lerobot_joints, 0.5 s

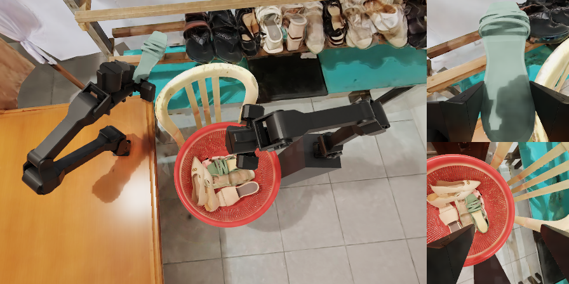R joints 12 94 92 -75 20 12, -7 -59 199, 30 29 -91, 95 -10 28, 78. L joints 55 36 36 -36 -13 -5, 219 295 183, 78 -26 -57, -36 -93 -7, 48. Camera -229 16 921, 27 2 -96, 1 -100 -1
{"right_j1.pos": 11.7, "right_j2.pos": 93.6, "right_j3.pos": 92.0, "right_j4.pos": -74.7, "right_j5.pos": 20.3, "right_j6.pos": 12.3, "right_grip.pos": 91, "left_j1.pos": 54.5, "left_j2.pos": 35.6, "left_j3.pos": 35.5, "left_j4.pos": -36.1, "left_j5.pos": -13.5, "left_j6.pos": -4.8, "left_grip.pos": 56}

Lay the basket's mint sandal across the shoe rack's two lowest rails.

{"right_j1.pos": 11.7, "right_j2.pos": 93.6, "right_j3.pos": 92.0, "right_j4.pos": -74.7, "right_j5.pos": 20.3, "right_j6.pos": 12.3, "right_grip.pos": 90, "left_j1.pos": 56.8, "left_j2.pos": 35.1, "left_j3.pos": 35.5, "left_j4.pos": -36.5, "left_j5.pos": -13.4, "left_j6.pos": -4.8, "left_grip.pos": 9}
